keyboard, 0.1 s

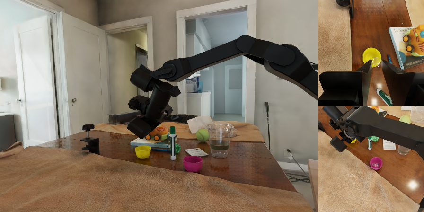R -49 142 606, -34 80 50, 52 -28 81, 15. Camera 239, 0 8 100, 100 3 0

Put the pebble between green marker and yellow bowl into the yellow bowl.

> a2 f6 w2 x15
